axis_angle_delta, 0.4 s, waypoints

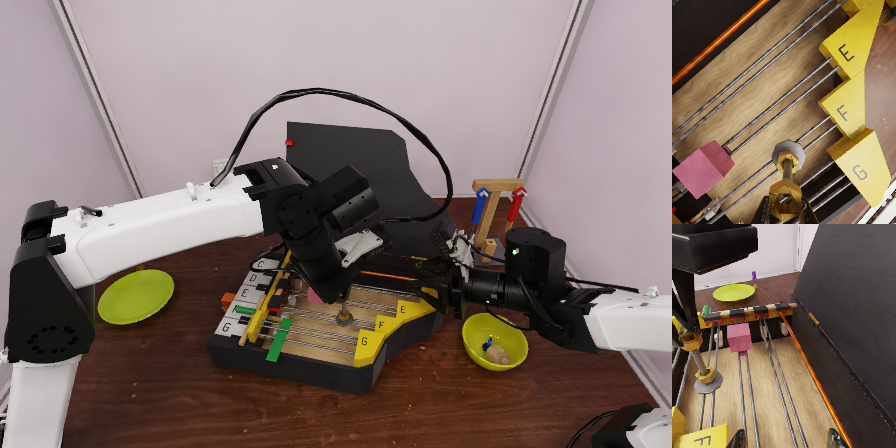R 265 -151 170, 46 85 -26, 88 -48 -1, 45. L 227 -16 175, 20 -27 -94, -81 -58 0, 18. Camera -163 -8 630, 78 -1 -62, -2 -100 -1

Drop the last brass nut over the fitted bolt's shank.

right position: 0.0 0.0 0.0; gripper: 4.5
left position: -0.3 -0.3 -1.4; rotation: -0.86 -0.51 0.00 1.9; gripper: 0.0
